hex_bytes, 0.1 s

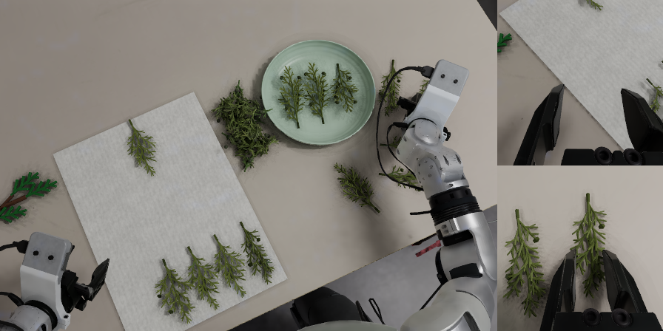R 305 911 396, 31 62 72, 91 1 -41, 23. L -234 838 117, 26 67 69, 94 -1 -34, 51. Camera 926, 0 96 29, 100 0 0

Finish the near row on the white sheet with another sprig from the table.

83E7F47C880A7FA7FCFFF8008008008008008005D8
